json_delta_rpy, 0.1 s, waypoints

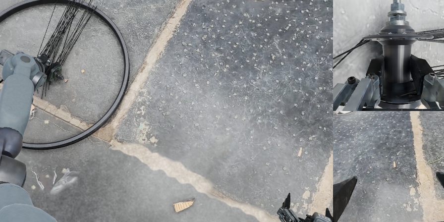R 420 -196 239, 81 16 -56, 16 -99 -4, 101. L 413 716 33, 36 28 -89, 93 -3 37, 30. Camera 124 53 1333, 27 17 -95, 52 -85 0

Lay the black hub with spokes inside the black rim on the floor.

{"left": {"position": {"x": -0.4, "y": 2.6, "z": 0.4}, "rotation": {"roll": -0.2, "pitch": 0.3, "yaw": 0.2}, "grip": 0.00}}
